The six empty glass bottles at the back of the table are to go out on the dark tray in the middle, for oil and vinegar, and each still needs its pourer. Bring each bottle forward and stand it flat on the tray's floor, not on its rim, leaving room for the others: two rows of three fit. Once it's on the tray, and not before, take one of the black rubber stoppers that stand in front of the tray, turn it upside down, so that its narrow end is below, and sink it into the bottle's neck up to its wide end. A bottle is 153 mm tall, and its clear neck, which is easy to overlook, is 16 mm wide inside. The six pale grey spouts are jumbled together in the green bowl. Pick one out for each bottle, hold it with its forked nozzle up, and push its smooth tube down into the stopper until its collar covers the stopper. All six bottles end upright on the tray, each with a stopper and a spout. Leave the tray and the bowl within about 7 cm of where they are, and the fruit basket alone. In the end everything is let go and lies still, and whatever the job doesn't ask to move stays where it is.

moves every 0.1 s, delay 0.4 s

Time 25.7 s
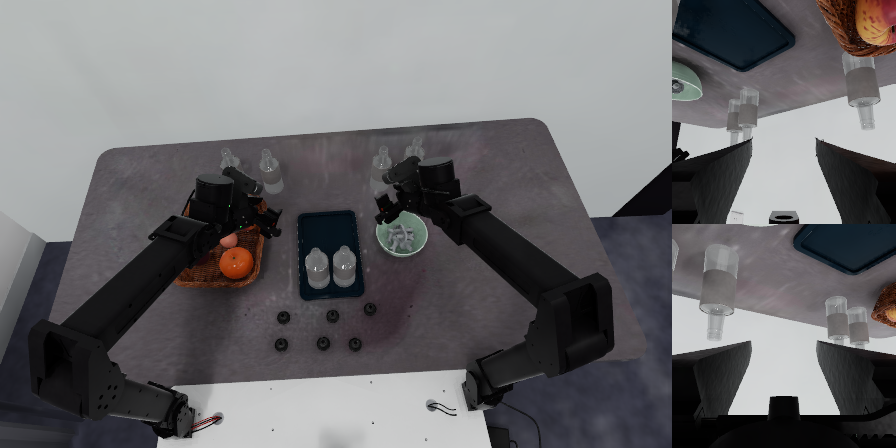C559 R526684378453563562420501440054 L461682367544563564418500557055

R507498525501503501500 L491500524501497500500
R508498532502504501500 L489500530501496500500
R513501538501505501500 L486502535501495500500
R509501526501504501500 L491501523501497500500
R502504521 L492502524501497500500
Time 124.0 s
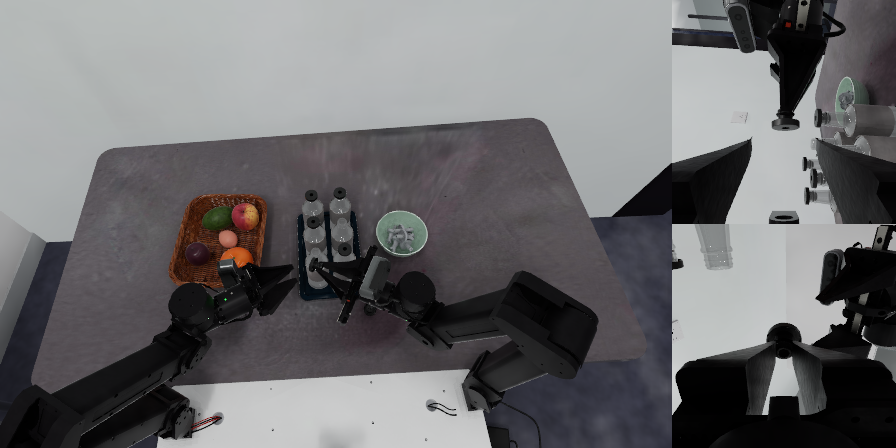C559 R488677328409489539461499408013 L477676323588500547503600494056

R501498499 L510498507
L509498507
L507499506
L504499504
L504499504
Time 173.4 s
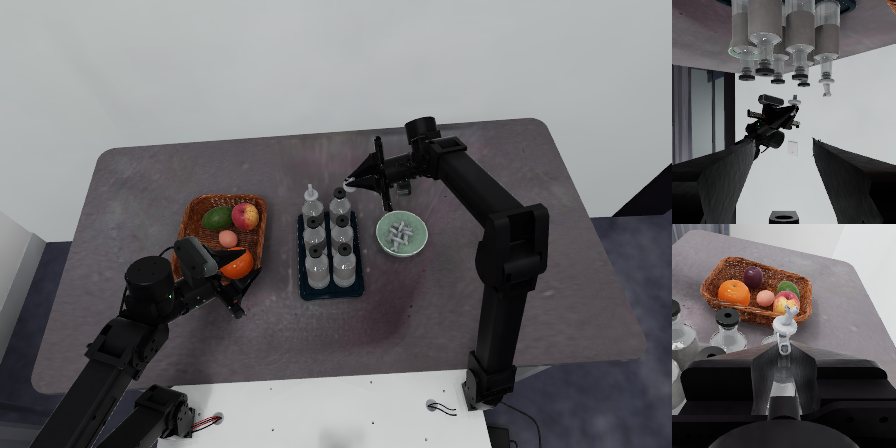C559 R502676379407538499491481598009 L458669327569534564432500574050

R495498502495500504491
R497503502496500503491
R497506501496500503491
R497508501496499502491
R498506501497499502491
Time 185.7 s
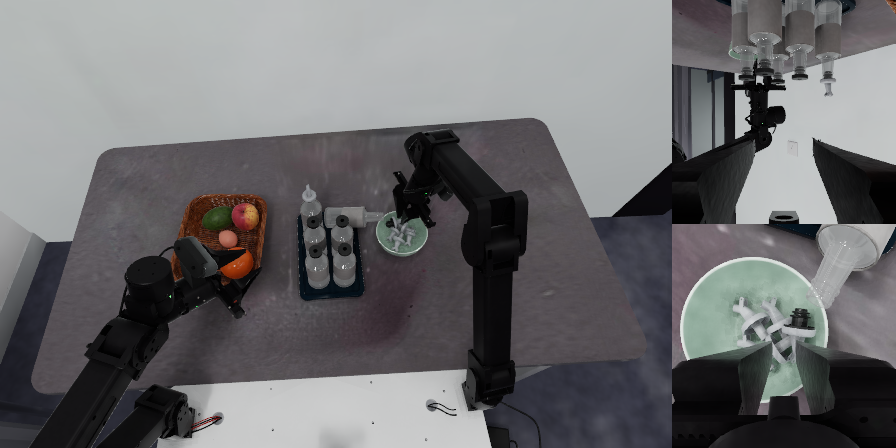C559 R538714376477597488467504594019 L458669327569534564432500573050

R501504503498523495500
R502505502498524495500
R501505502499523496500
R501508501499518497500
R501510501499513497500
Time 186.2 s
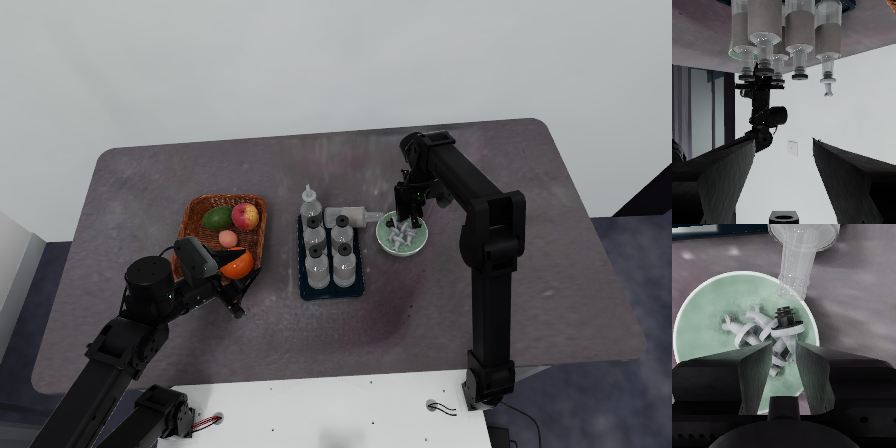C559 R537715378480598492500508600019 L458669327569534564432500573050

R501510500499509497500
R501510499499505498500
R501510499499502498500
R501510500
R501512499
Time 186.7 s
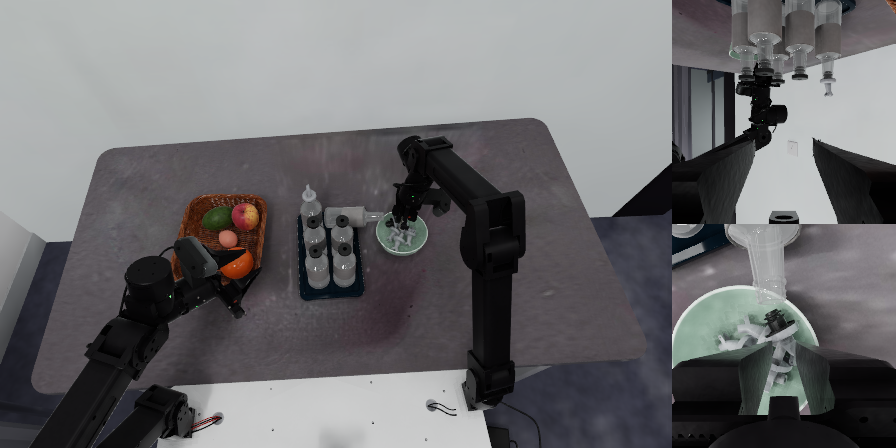C559 R536717379482598496526509596019 L458669327569534564432500573050

R501510499
R502506499
R502504498
R502504498499501498481
R502503498499501498481
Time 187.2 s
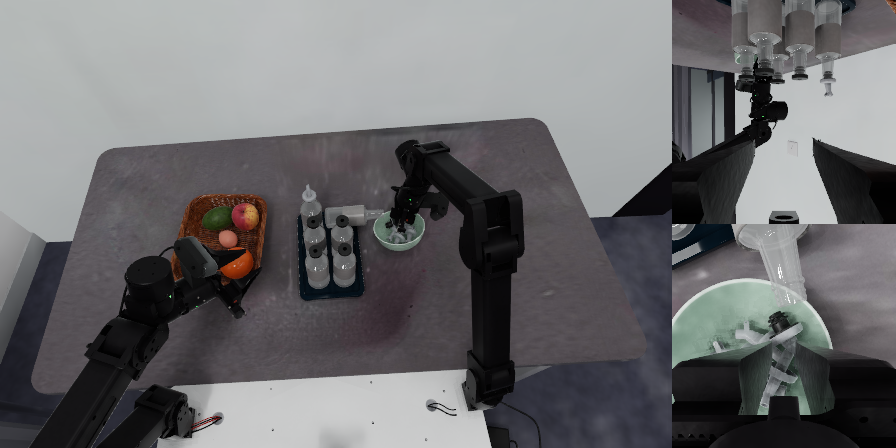C559 R536720379482598497528508596019 L458669327569534564432500573050

R502503499499501498492
R502502499
R502502499
R502502499
R502502499
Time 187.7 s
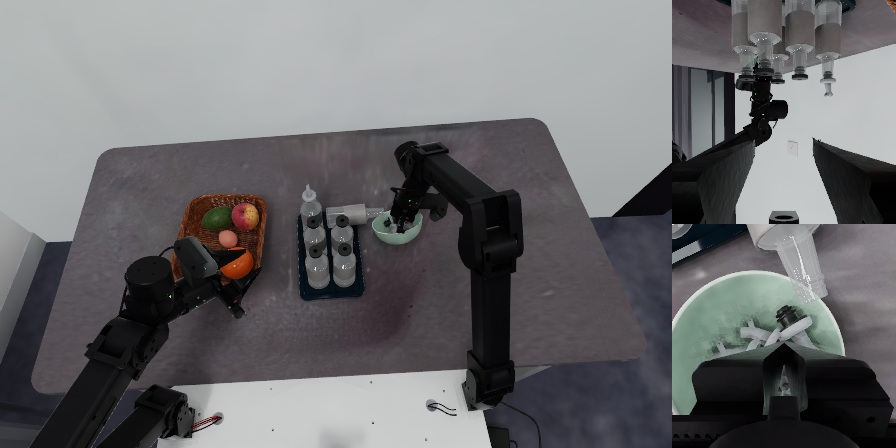C559 R536721379483598496528508596000 L458669327569534564432500573050

R502502500
R501501500
hold
hold
hold
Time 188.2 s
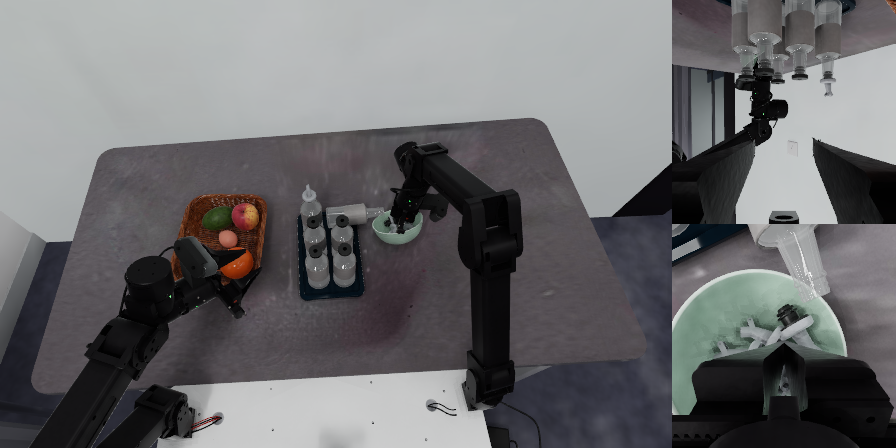C559 R536722379484599496529509595000 L458669327569534564432500573050

hold
R499500501500500501523
R499499501500500501523
R499499500500500501516
hold
R498499500
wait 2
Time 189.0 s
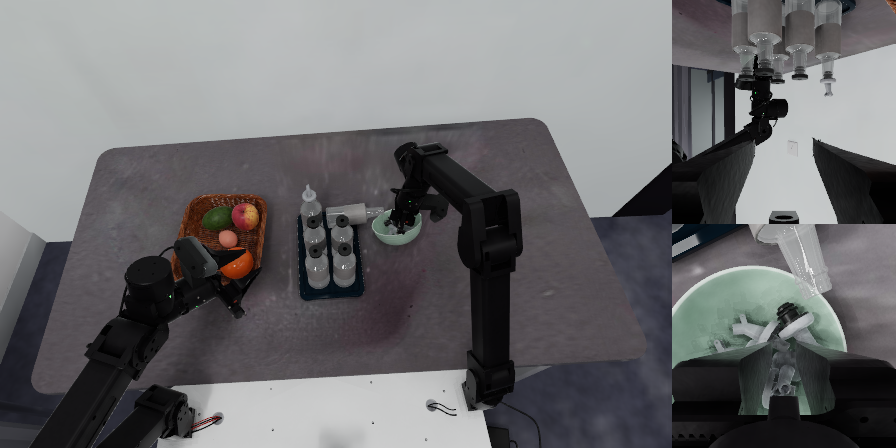C559 R537722379484599496529509595020 L458669327569534564432500573050

R501486501
R504472501
R506467500
R507470498
R506477497
R506481497
R504488497
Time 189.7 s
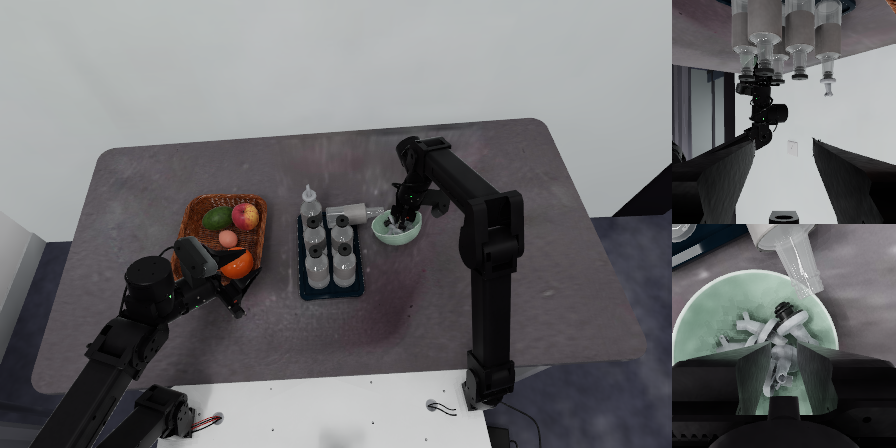C559 R537716380483598497530508595021 L458669327569534564432500573050

R502494497
R501498498
R501498499
R501498499
R501498499
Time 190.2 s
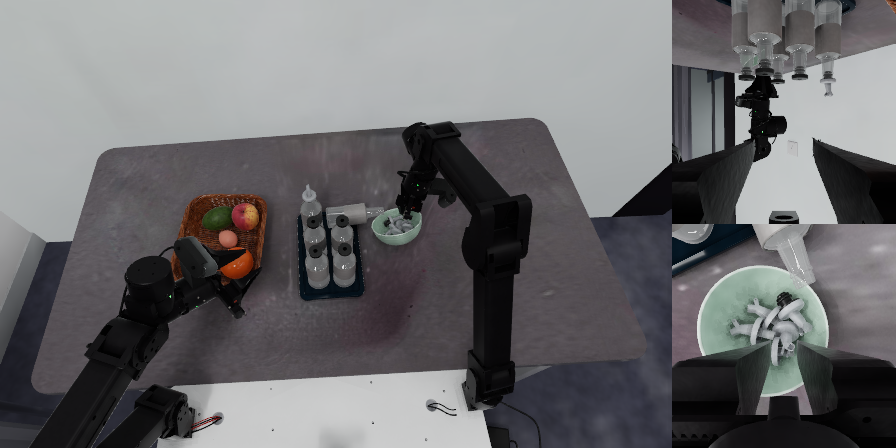C559 R538708380483598496530509595021 L458669327569534564432500573050

hold
hold
hold
R504500499503494497500
R507499498506489495500
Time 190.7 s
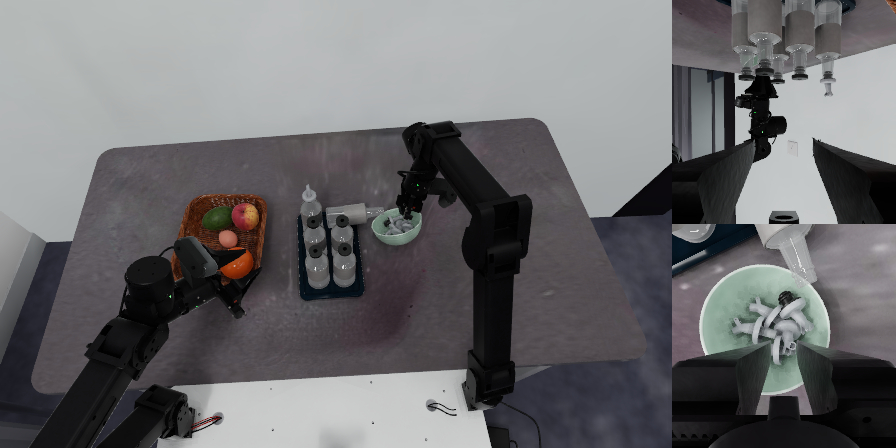C559 R538707379483598496530509595021 L458669327569534564432500573050

R508500497508484493500
R508500497509481493500
R509501497509480492500
R510500498509480491500
R510500499508480490500
R509500499508480490500
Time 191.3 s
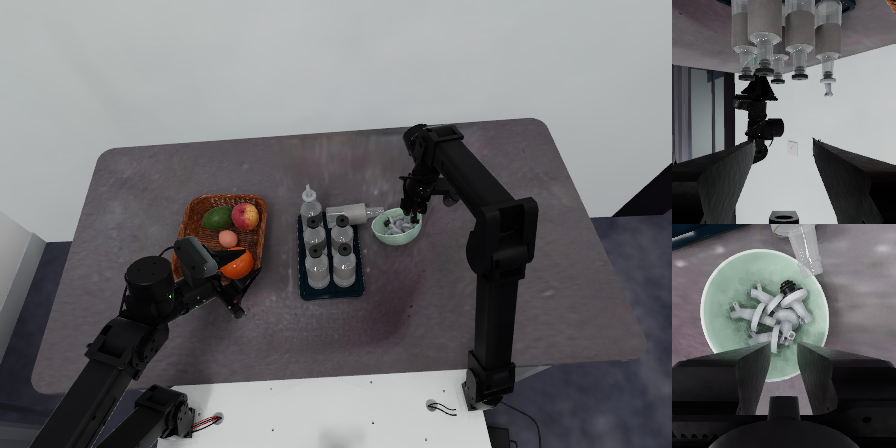C559 R541706378489599500516502599021 L458669327569534564432500573050

R510500499507480490500
R510500499507480490500
R510500499507480489500
R510499499507480488500
R510499499507480488500
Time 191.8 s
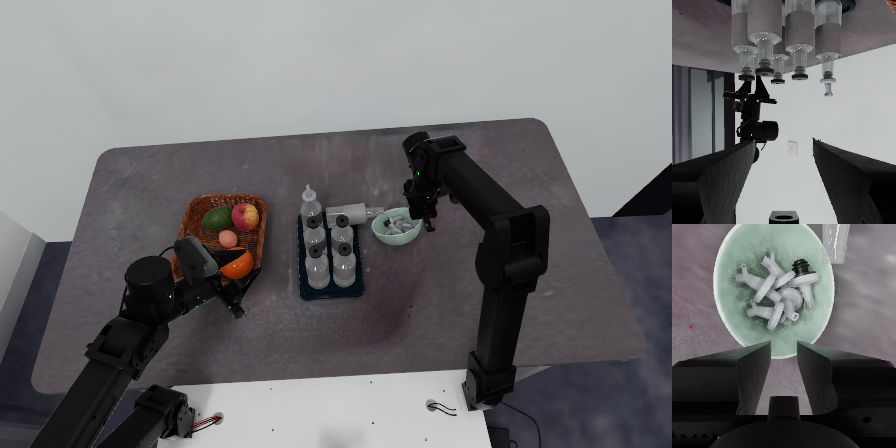C559 R545706376500599510485490598021 L458669327569534564432500573050

R510499499507480488500
R510498500506480487500
R510498500506481487500
R511498500505481486500
R510498500505482486500
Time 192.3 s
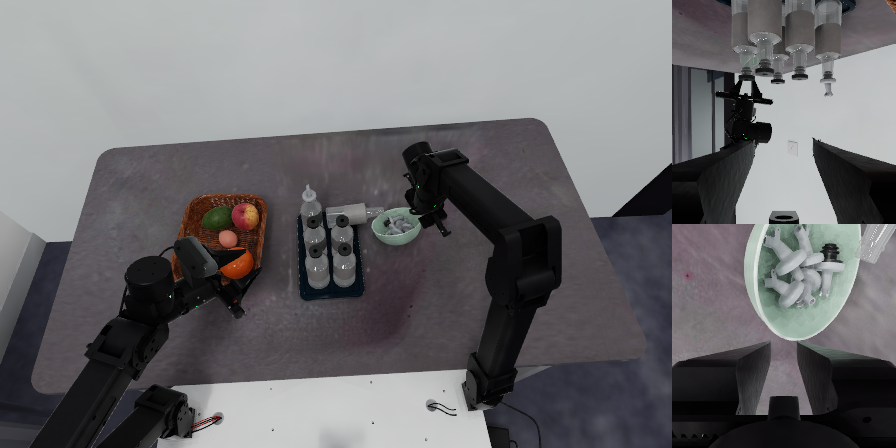C559 R550705373511597521454486588021 L458669327569534564432500573050

R506498502504488491500
R505498502504490492500
R507498501504489491500
R507498501503489490500
R507497501503489490500
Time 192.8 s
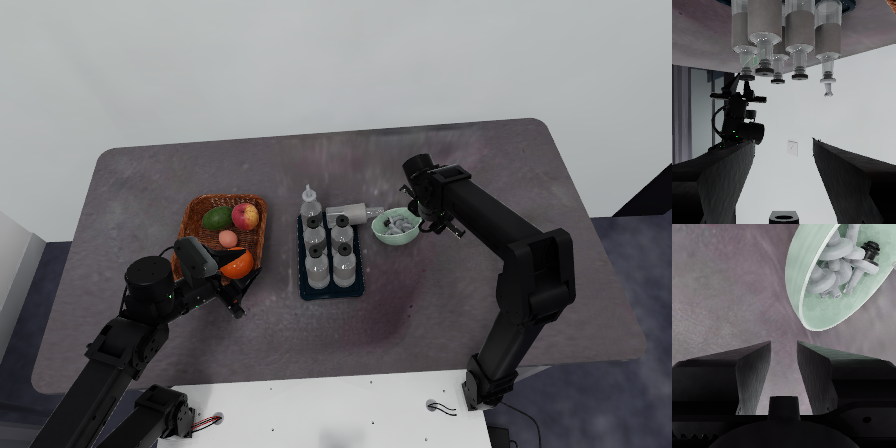C559 R555705371521593531429492570021 L458669327569534564432500573050

R506498501503488489500
R505498501503491492500
R502498503503495496500
R501498504502498498500
R500499504
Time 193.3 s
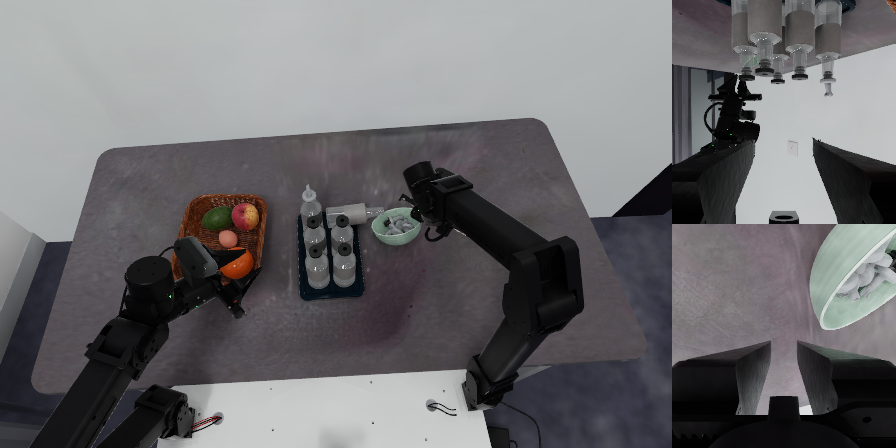C559 R558704370527589538418501557021 L458669327569534564432500573050

R500499503
R500499503
R500499503
R500499503
R499500502
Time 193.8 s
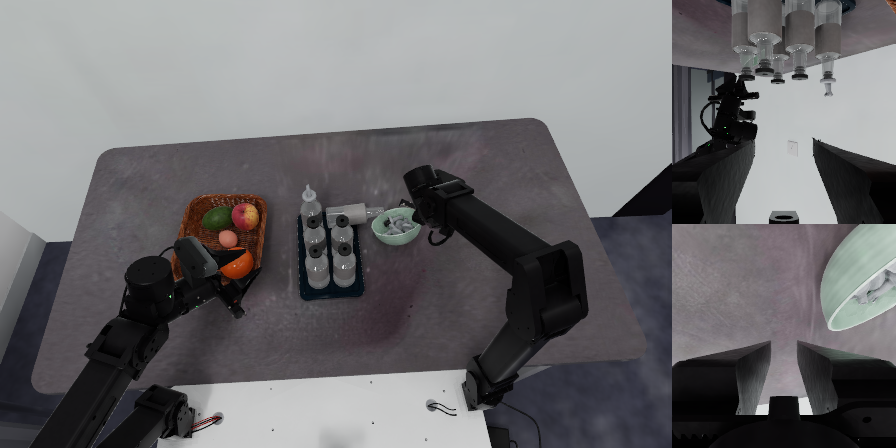C559 R559704370529587540414504552021 L458669327569534564432500573050

hold
hold
hold
hold
R497492501500503504500
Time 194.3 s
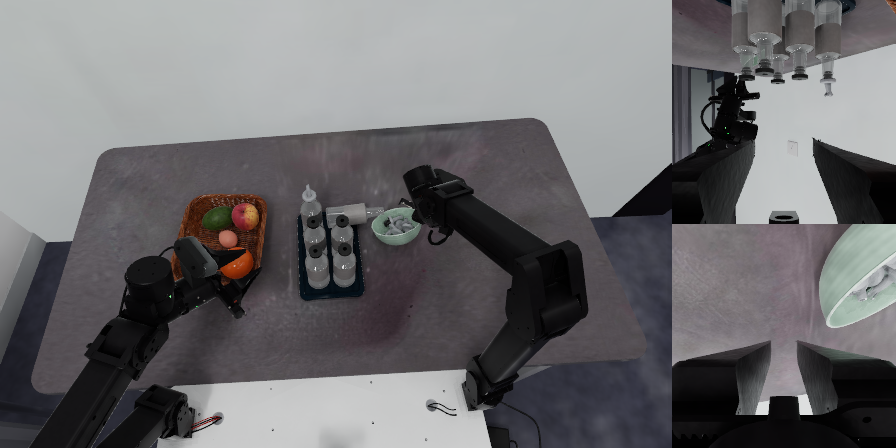C559 R559704370529586542414504551021 L458669327569534564432500573050

R494484502500504507500
R485485505498507513500
R478492506496510517500
R473499507495512520540
R472501506494512520540
R472502506494513520535
R472502506493513519516
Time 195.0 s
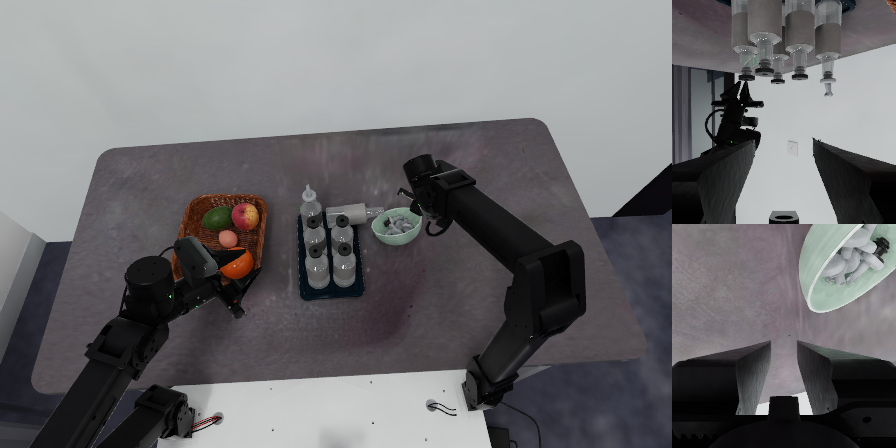C559 R555699373523589540417496556021 L458669327569534564432500573050

R473503506492513519506
R473504506492513518500
R474506506491514518500
R474506506490514517500
R475507506489515517500
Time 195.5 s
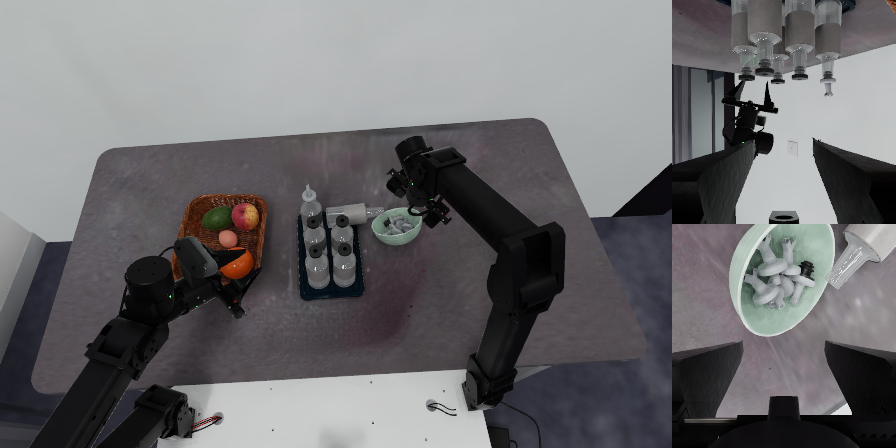C559 R542699377503596530433480571069 L458669327569534564432500573050

R475508505488515516500
R476509505488514516500
R476509505487514516500
R476509505487514515500
R476509505486514515500
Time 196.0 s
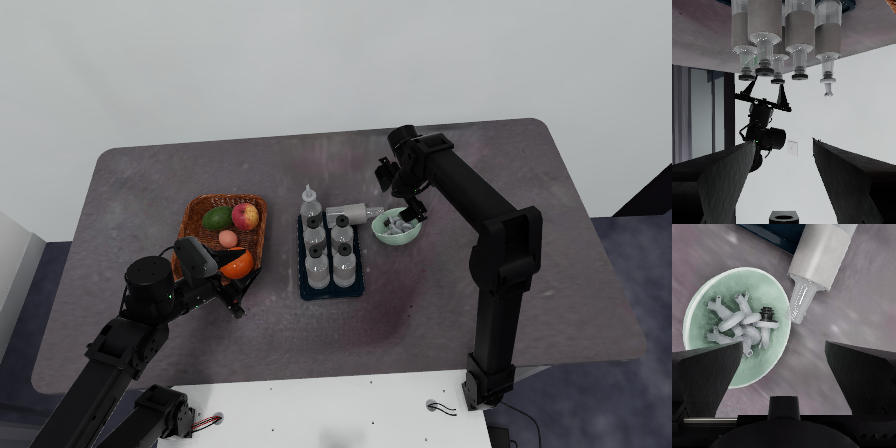C559 R530702381483597518455476586069 L458669327569534564432500573050

R478508504486513513500
R480507503486512512500
R484514500490508507500
R486521498494504504500
R487524498497501502500
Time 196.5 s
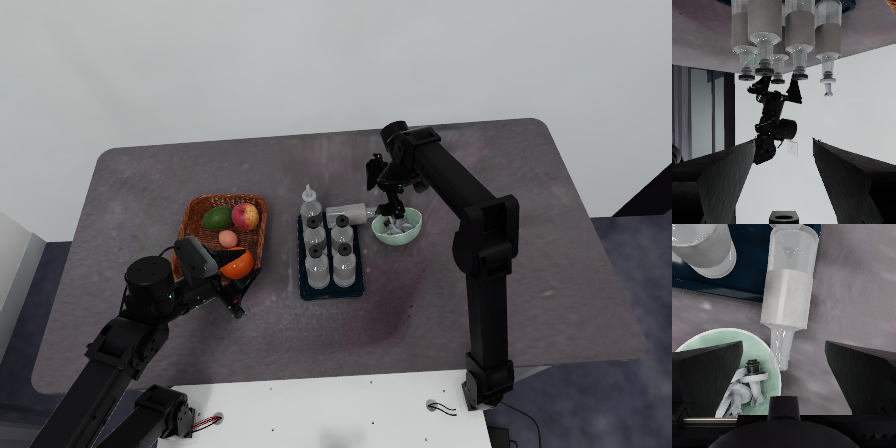C559 R519706385465593506478485596069 L458669327569534564432500573050

R486524498
R489521498
R490519498
R491517498
R492516498
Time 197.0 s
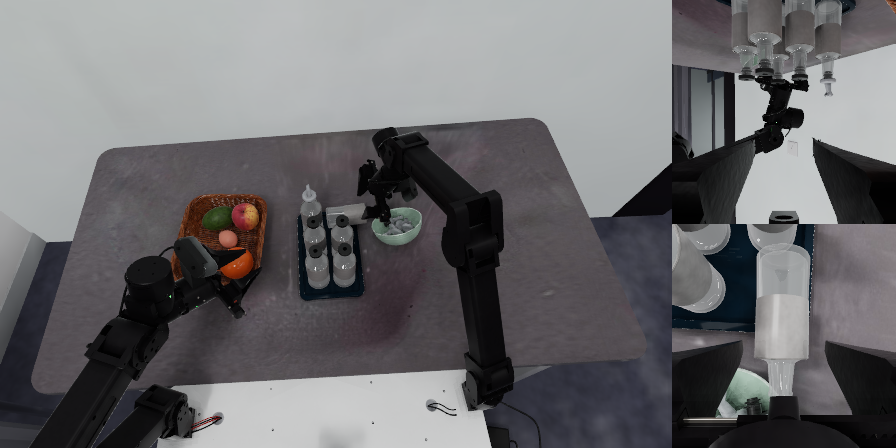C559 R512714386458591501487493599069 L458669327569534564432500573050

R495510497
R498505497
R499502497498501500460
R499502497498501500460
R499502497498501500460
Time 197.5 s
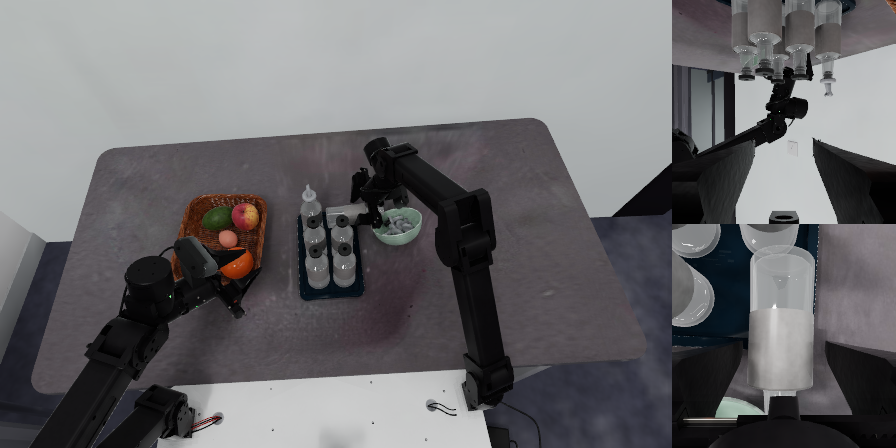C559 R508721386458591501487493599069 L458669327569534564432500573050

R500502497498501500460
R500502497498500500460
R500502497499500500460
R499498498
R500494498
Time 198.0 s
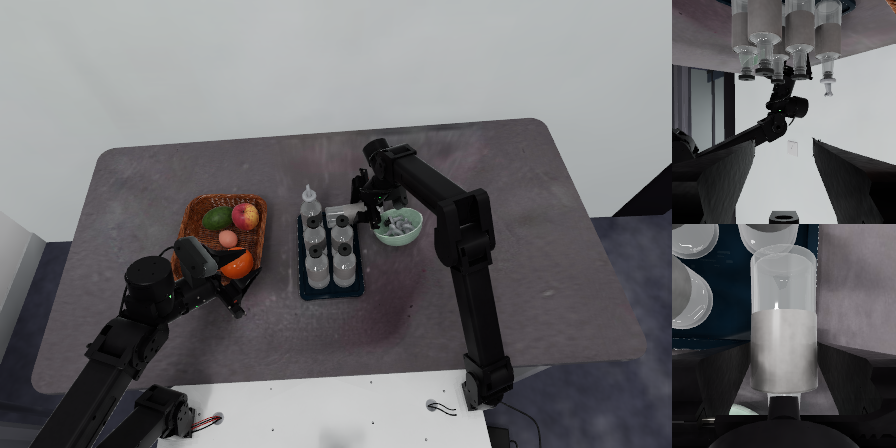C559 R508722386458591501487493599053 L458669327569534564432500573050

R500488498
R501483499
R502476501
R502472503
R503467504
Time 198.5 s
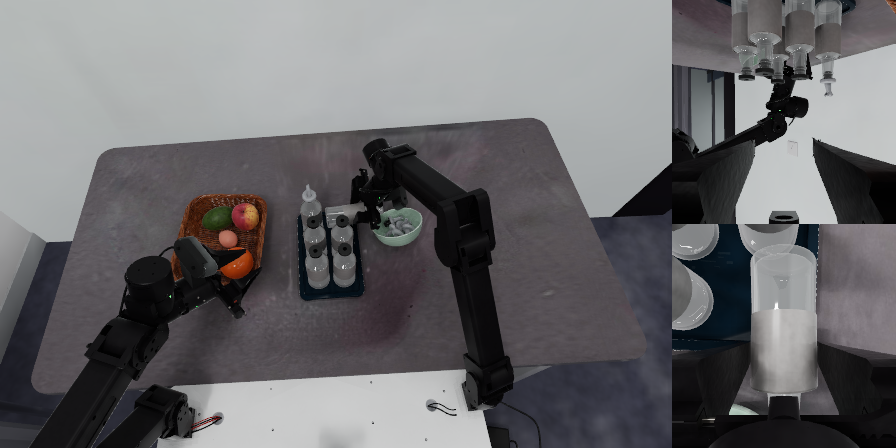C559 R508722386458591501488494599053 L458669327569534564432500573050

R504464504
R504462503
R503462501
R502474501
R501486500
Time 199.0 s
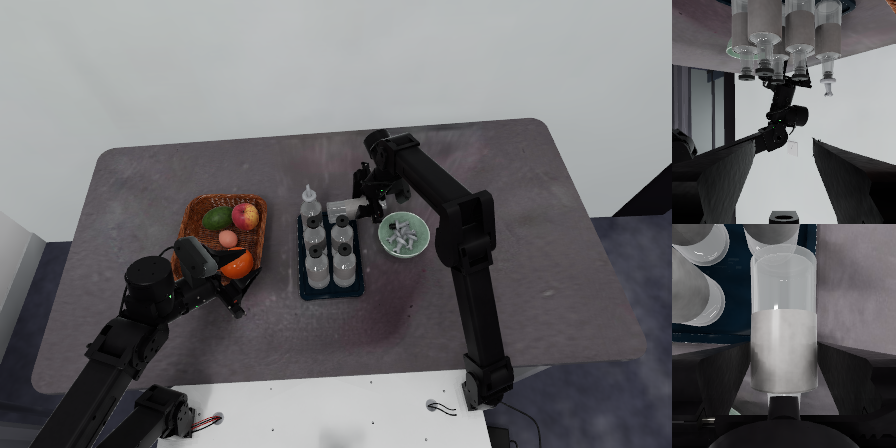C559 R509714386460591499488496599053 L458669327569534564432500573050

R500493500
R499493502
R499493502
R499493502
R499495501
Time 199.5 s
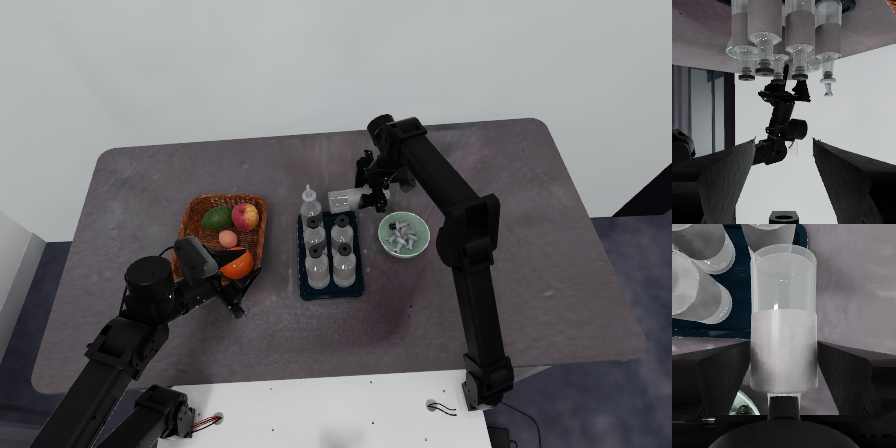C559 R510704386460592499489496599053 L458669327569534564432500573050

R499495501
R499496501
R499498501
hold
hold
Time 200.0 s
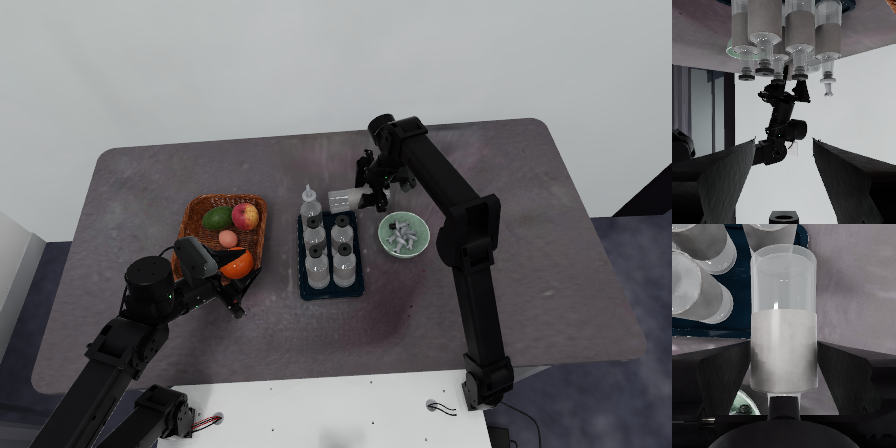C559 R510704386459591499488495599053 L458669327569534564432500573050

R502497501501497501490
R503496501503494502490
R506496501504490502490
R506497500505487502490
R507496500506485502490
R507496500507484502490
R507495500508484502490
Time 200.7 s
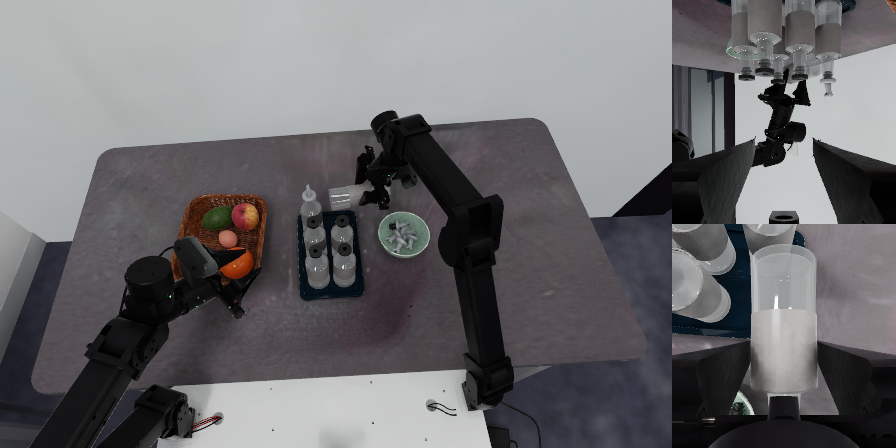C559 R511701387456590501484491598053 L458669327569534564432500573050

R507495500508484503490
R506494500508483503490
R505495499508483503490
R504497499509483503490
R504498499508483503490
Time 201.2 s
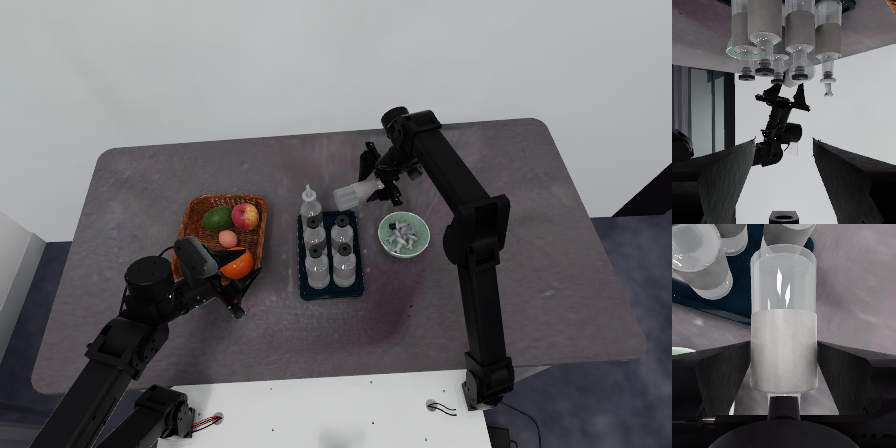C559 R514699388453588500463480591053 L458669327569534564432500573050

R503498500509483503490
R502497500509483503490
R501499500509483503490
R501499500510483504490
R500501500510483504490
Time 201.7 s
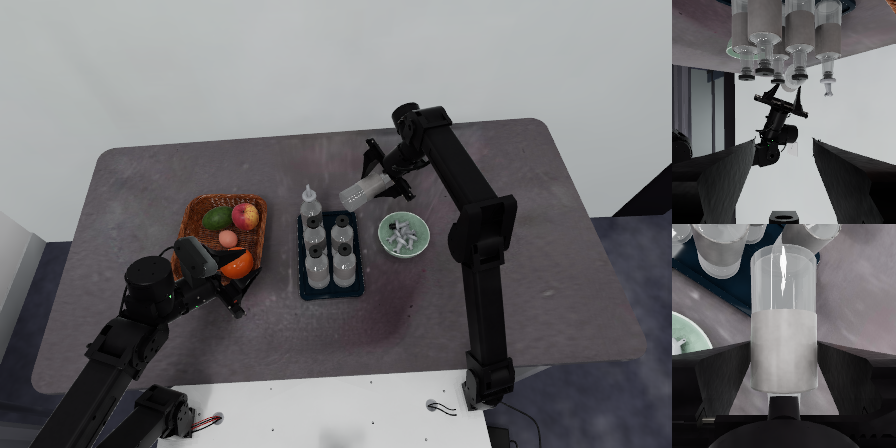C559 R517696389448585500443465575053 L458669327569534564432500573050

R499501500510483503490
R499500501510483504490
R499499501511484504490
R500500500511484504490
R499500500511484504490
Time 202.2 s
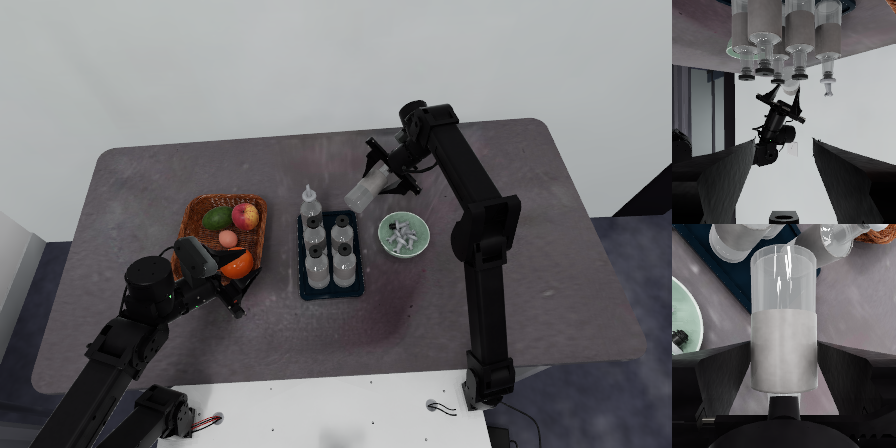C559 R518694389443582500429452552053 L458669327569534564432500573050

R498498501512483504490
R498498501512483504490
R498499501512484505490
R498501500511484505490
R498501500512484504490
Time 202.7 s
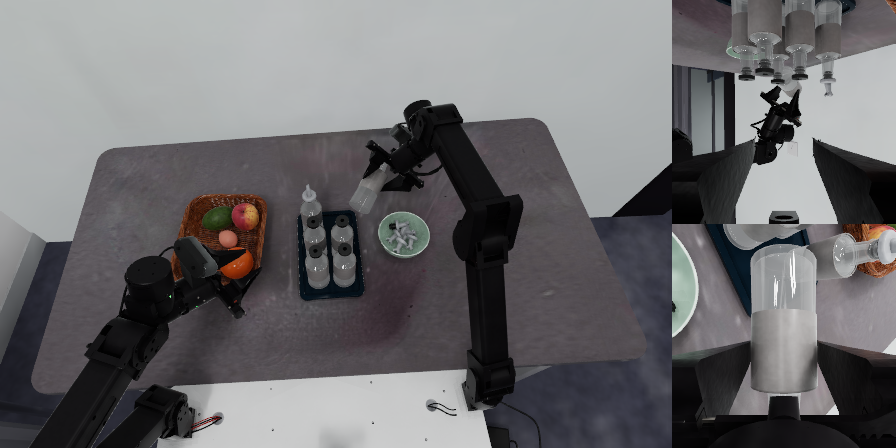C559 R519693390439579499423441524053 L458669327569534564432500573050

R498500500512484504490
R498500500512484505490
R498501500513484505490
R497502500513484505490
R496501500513484505490
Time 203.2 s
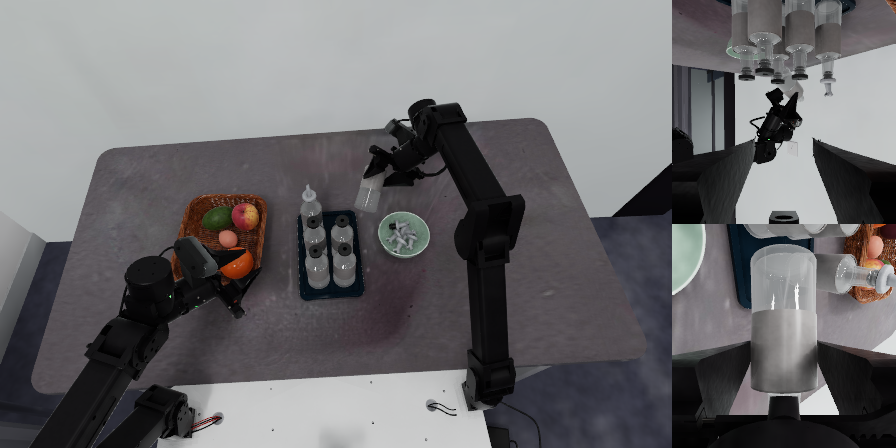C559 R519692391435576499424435493053 L458669327569534564432500573050

R495500500514484506490
R495502499514484506490
R493503498514484506490
R490501497514484506490
R488500496515483506490
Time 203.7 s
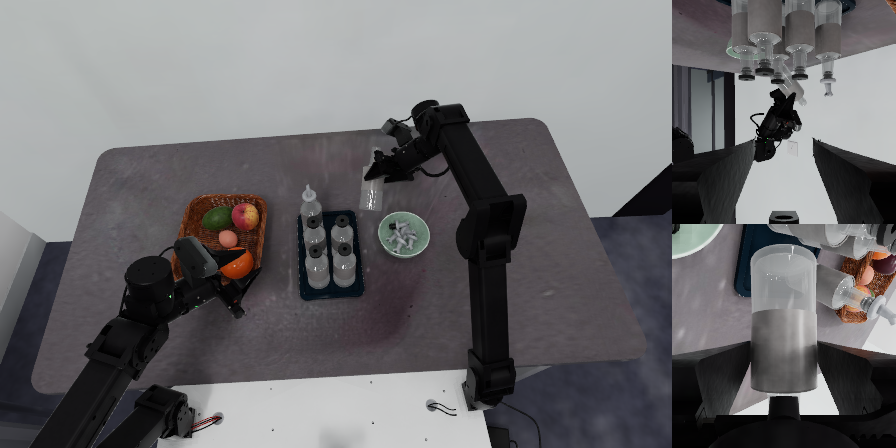C559 R519692391431572498433436463053 L458669327569534564432500573050

R485500494515483507490
R483501493515482507490
R483501494515482507490
R483502493515483507490
R483504493515483508490
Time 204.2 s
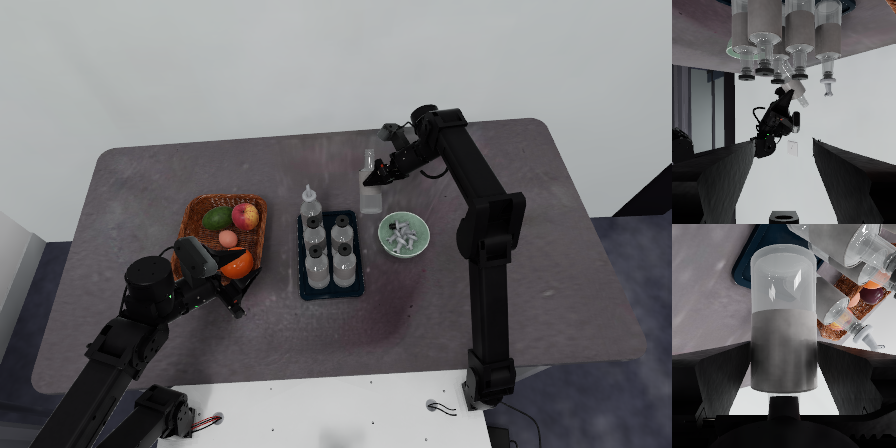C559 R517694390427568496449443436053 L458669327569534564432500573050

R483504493515483508490
R482502493516483508490
R482504492515483508490
R482505492515483508490
R481506492516483509490
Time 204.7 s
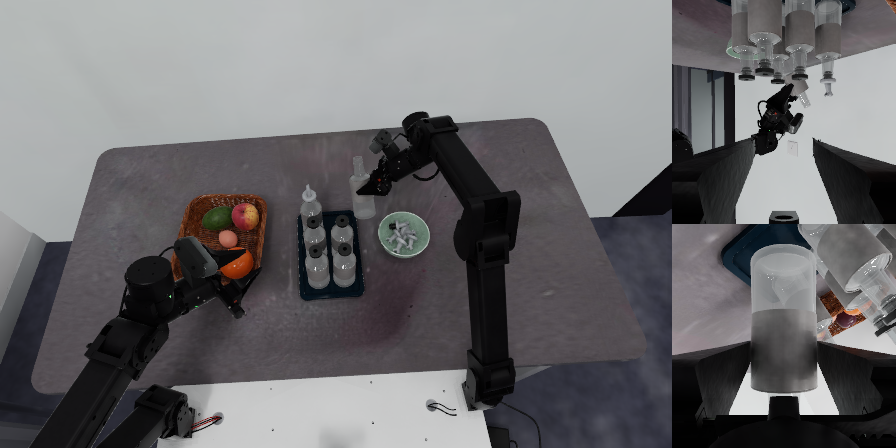C559 R512695387423564493473457414053 L458669327569534564432500573050

R481510490515484509490
R481511490514484509490
R481509491513485509490
R483507492511487508490
R485508492509489507490
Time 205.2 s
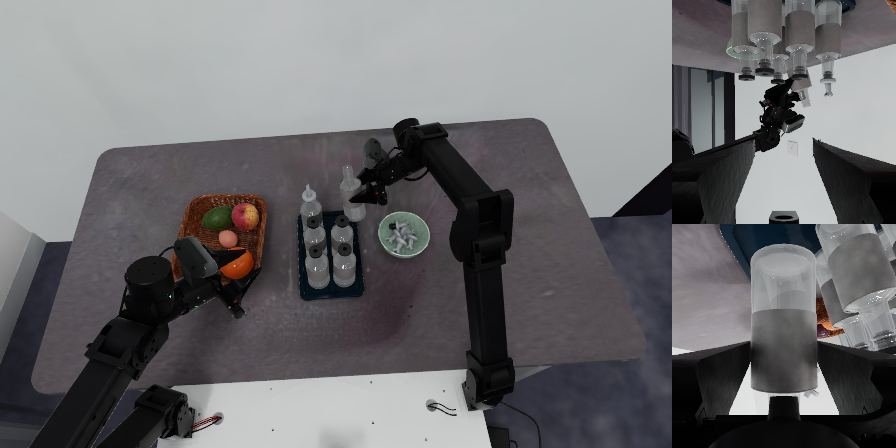C559 R505698385420559488499479402053 L458669327569534564432500573050

R489505494505493506490
R493506495501496504490
R495508496499498503490
R496510496498499503490
R496510496498499503490
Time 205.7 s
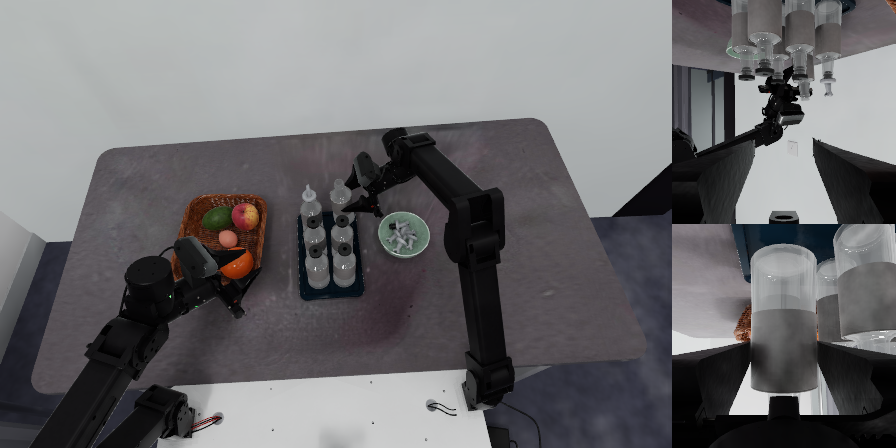C559 R500702382418555484519499402053 L458669327569534564432500573050

R496509497498499503490
R496509497497499503490
R496506497497499503490
R496503496497499503490
R496501496498499503490
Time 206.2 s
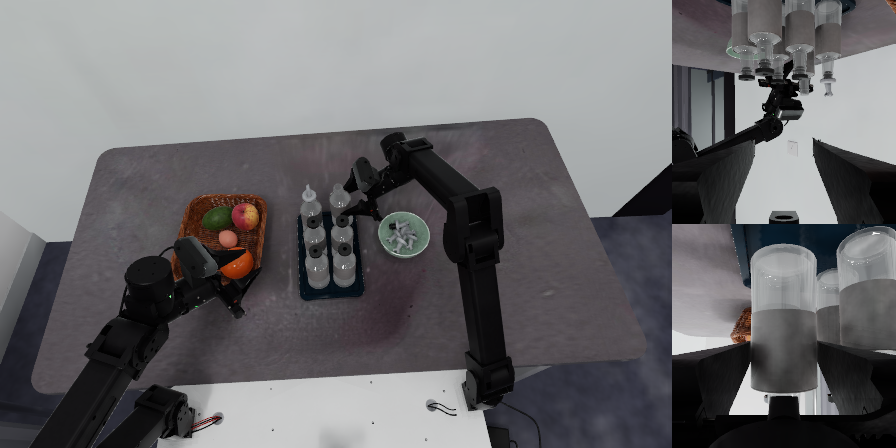C559 R499705382418555484520502402053 L458669327569534564432500573050

R496501496498499503490
R497501496498499503490
R497500497498499502490
R498501498
R499500498
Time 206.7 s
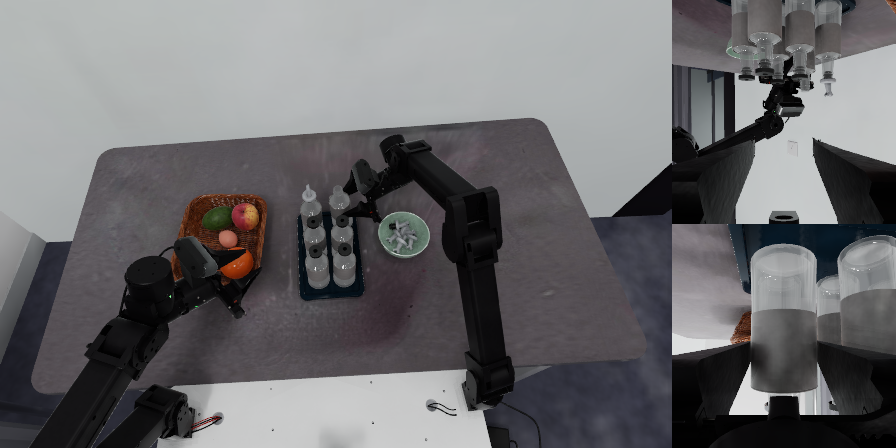C559 R499707382418555483521501402053 L458669327569534564432500573050

R499498499
hold
hold
R500502501500500501490
R500505501500500502490
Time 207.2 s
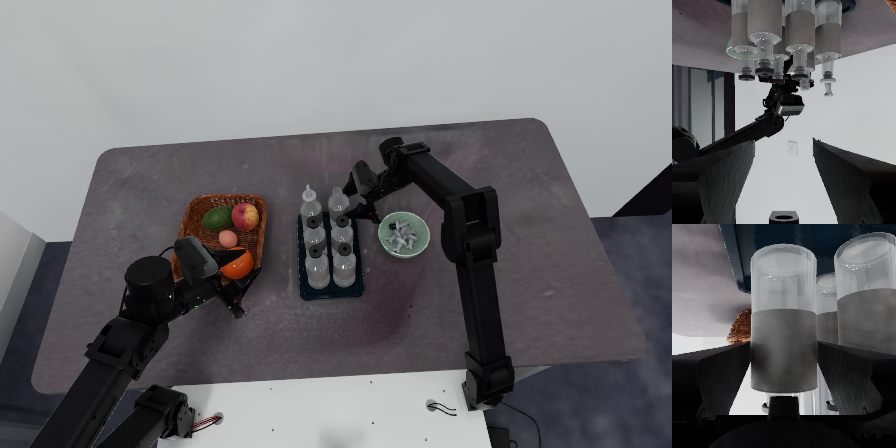C559 R498707381417553482521500402053 L458669327569534564432500573050

R500508501500500503490
R501510501
R502510501501500502490
R502509501
R502508501
R502507501500500501490
R502505501
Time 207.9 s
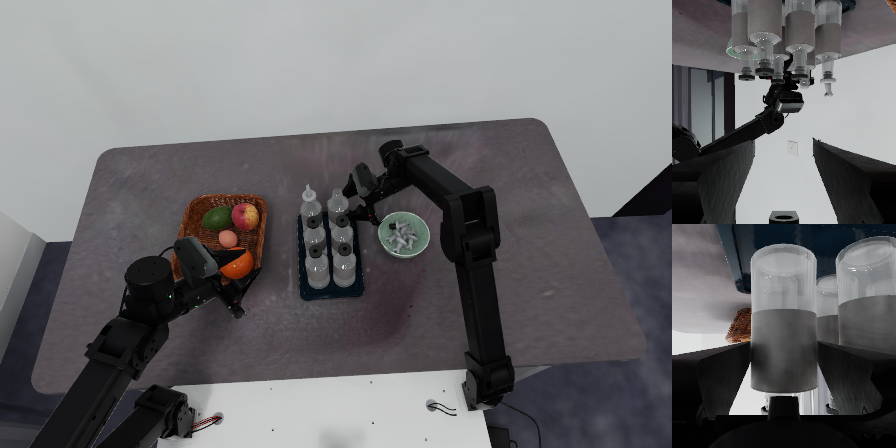C559 R498709381416550481522500402053 L458669327569534564432500573050

R502504501
R502503501500501500519
R501502501500501500519
R502502501500501500517
R503504501
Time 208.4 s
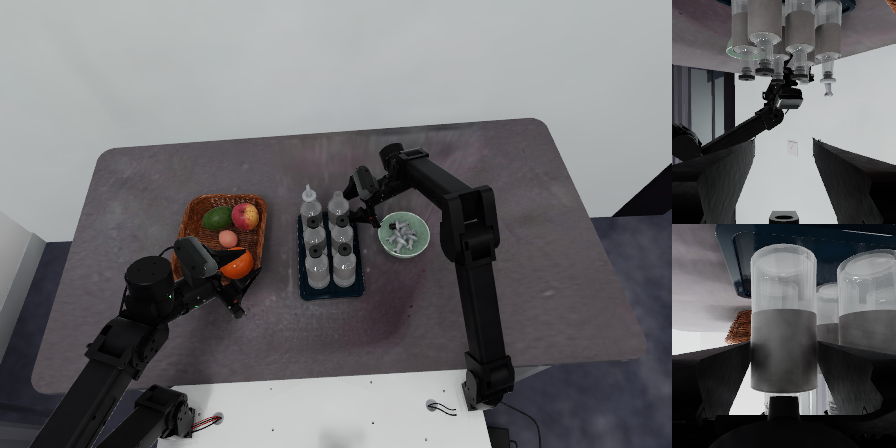C559 R498711381415549481522501403053 L458669327569534564432500573050

R503505501
R502504501
R501503500
R501502500
hold
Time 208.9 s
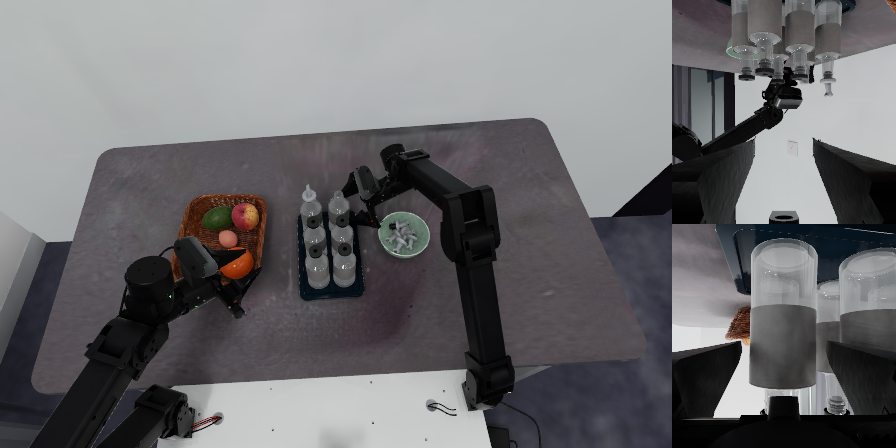C559 R498711381414547481522502403071 L458669327569534564432500573050

R506497501
R511493502
R518487503
R522483503
R525480503499502500500
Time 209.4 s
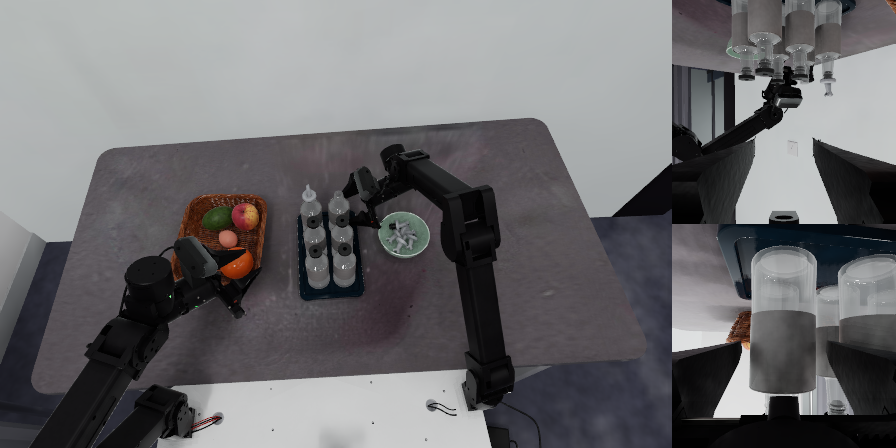C559 R498712381414549482522502402071 L458669327569534564432500573050

R526479503497505499500
R519483502492509497500
R512489501487511495500
R509495499483513495500
R510497498481514494500
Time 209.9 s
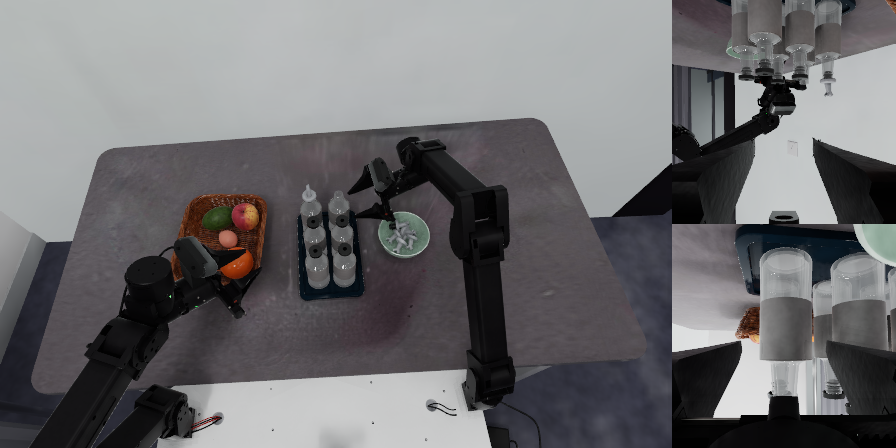C559 R508706383414549484518500402071 L458669327569534564432500573050

R511497499482515494500
R510497498482515494500
R510498498482515495500
R510498498483515495500
R510499498484516495500
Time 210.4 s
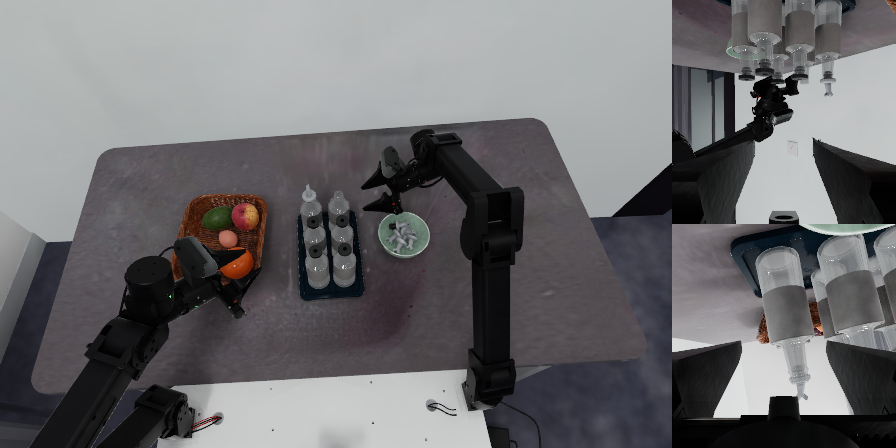C559 R514701384416554490499480402071 L458669327569534564432500573050

R510499498484516495500
R510499499484516496500
R511500498485516496500
R510501498485517496500
R510501498485517496500
